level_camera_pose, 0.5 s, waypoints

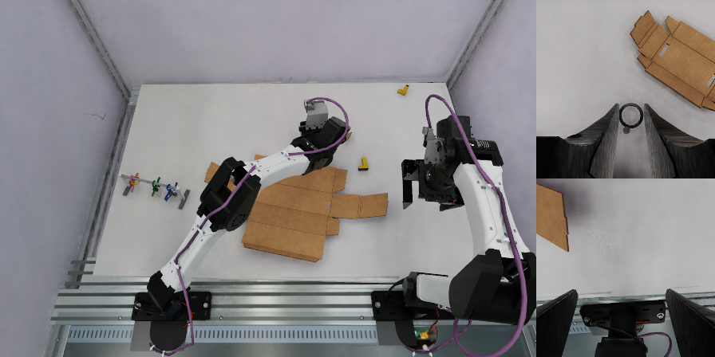R 349 794 377, 2 97 23, 100 0 -9, 84. L 95 891 650, -9 48 87, 100 0 10, 23. Camera 946, -3 87 50, 100 4 0
R587699344502597523600500491084 L524723412491548587600500510023

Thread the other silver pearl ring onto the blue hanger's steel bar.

R587699344502597523600500491085 L512708411488559580599513506000
